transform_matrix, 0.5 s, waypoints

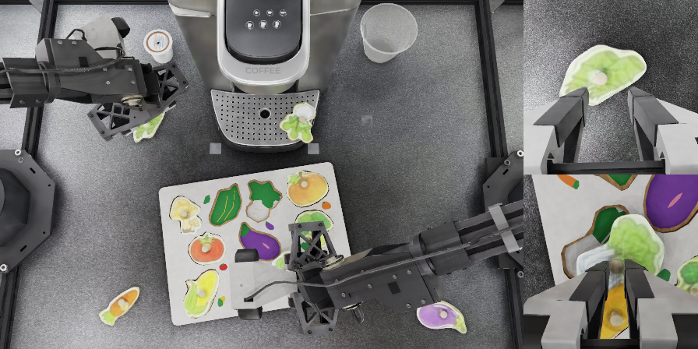R -103 -44 39, 9 18 -98, 99 8 11, 10. L 163 206 50, 20 15 -97, 56 -83 -1, 28. Camera -138 -1 792, 25 1 -97, 0 -100 -1
right matrix: -0.100 0.991 0.092 -0.103 0.980 0.082 0.182 -0.044 0.173 0.108 -0.979 0.039; gripper: 0.010
left matrix: 0.800 0.565 0.205 0.163 0.544 -0.825 0.150 0.206 0.254 -0.009 -0.967 0.050; gripper: 0.028

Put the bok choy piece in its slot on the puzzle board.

right matrix: -0.118 0.989 0.088 -0.111 0.978 0.100 0.184 -0.043 0.173 0.108 -0.979 0.027; gripper: 0.000
left matrix: 0.799 0.566 0.205 0.162 0.546 -0.824 0.150 0.211 0.254 -0.008 -0.967 0.024; gripper: 0.029
